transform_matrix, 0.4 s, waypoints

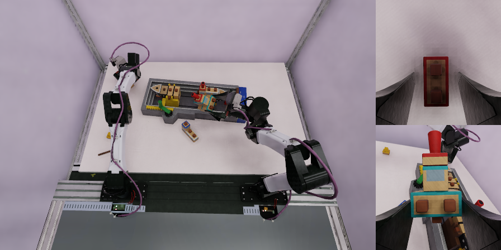R 318 -65 234, 31 95 9, 88 -32 36, 63. L 614 392 20, 47 60 -65, 78 -62 -1, 61. Camera -168 6 935, 48 2 -88, 2 -100 -2
right matrix: -0.373 0.875 0.308 0.318 0.036 -0.318 0.947 -0.065 0.927 0.364 0.087 0.234; gripper: 0.063
left matrix: 0.408 0.784 0.468 0.614 0.507 -0.621 0.598 0.392 0.759 -0.007 -0.651 0.020; gripper: 0.061

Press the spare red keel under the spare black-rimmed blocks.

right matrix: -0.369 0.875 0.312 0.319 0.036 -0.322 0.946 -0.065 0.929 0.360 0.088 0.234; gripper: 0.022
left matrix: 0.406 0.788 0.462 0.614 0.510 -0.615 0.601 0.392 0.758 -0.008 -0.652 0.022; gripper: 0.020
